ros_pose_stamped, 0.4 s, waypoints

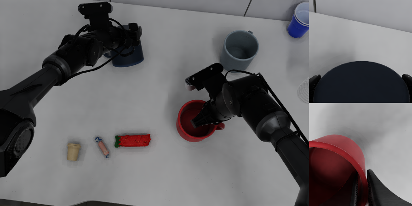R 364 -113 100, 14 12 -98, 62 -78 -1, 9. L 559 135 86, 65 -24 -72, 1 -95 33, 86. Camera 105 -9 874, 32 4 -95, 13 -99 0
right_pose: {position: {x: 0.3637, y: -0.1133, z: 0.1003}, orientation: {x: -0.941, y: -0.326, z: -0.085, w: 0.035}}
right_gripper: {position: 0.0090}
left_pose: {position: {x: 0.5587, y: 0.1351, z: 0.0865}, orientation: {x: 0.925, y: 0.061, z: 0.342, w: 0.153}}
left_gripper: {position: 0.0859}

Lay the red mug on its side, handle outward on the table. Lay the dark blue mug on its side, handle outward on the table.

right_pose: {position: {x: 0.3636, y: -0.1133, z: 0.1003}, orientation: {x: -0.941, y: -0.324, z: -0.088, w: 0.036}}
right_gripper: {position: 0.0000}
left_pose: {position: {x: 0.5879, y: 0.1306, z: 0.0826}, orientation: {x: 0.924, y: 0.057, z: 0.347, w: 0.152}}
left_gripper: {position: 0.0837}
